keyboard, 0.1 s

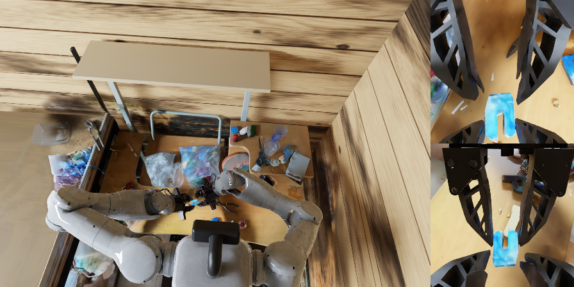R -62 1197 418, -62 78 -8, -30 -14 94, 32. L -96 1215 409, 56 78 29, 30 14 -94, 24. Camera 1283, 1 85 52, 100 -1 0

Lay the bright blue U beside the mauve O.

R> a2 f5 w1 x1 L> x11
